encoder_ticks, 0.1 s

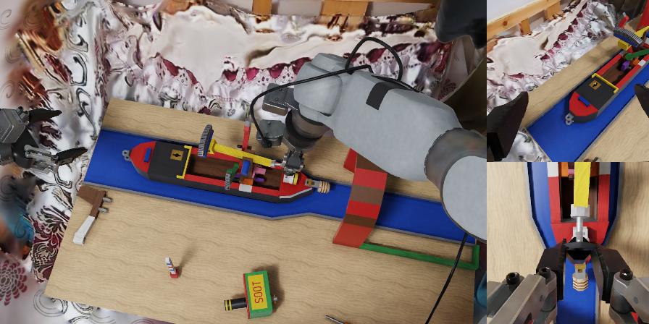R joints 58 87 -120 72 92 -33 -44, 550 -18 260, 0 8 -100, 98 -21 -1, 24. L joints 21 -14 8 -76 -57 17 62, 560 375 376, 51 -70 -50, -79 -61 6, 91. Camera 106 59 1290, 40 1 -92, 3 -100 0
2712,3042,686,2864,3100,1671,1542,24,2290,1892,2143,1179,1404,2241,2756,91

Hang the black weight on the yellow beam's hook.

2702,3040,688,2862,3102,1676,1549,0,2290,1892,2143,1179,1404,2241,2756,91
